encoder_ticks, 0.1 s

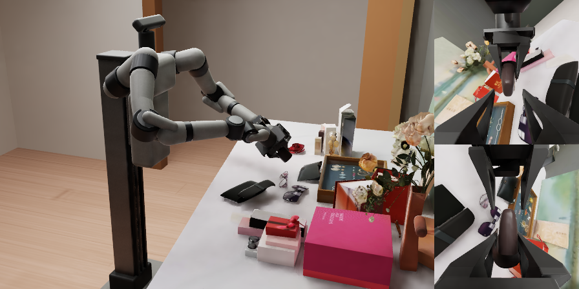R joints -35 43 -45 -109 -20 -2 -43, 551 7 179, 35 66 -66, 66 33 67, 36. L joints -8 50 -27 -107 -3 -30 -19, 528 65 178, 50 -86 -7, -65 -32 -69, 51. Torso joints 598. Base. Camera 971 -1629 818, -36 87 -34, 93 38 0
1649,2540,1537,805,1819,2030,1563,36,1962,2618,1745,831,2015,1705,1837,51,598,0,0,2048

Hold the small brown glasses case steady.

1649,2540,1537,805,1819,2030,1563,30,1951,2588,1737,841,2007,1719,1828,52,598,0,0,2048
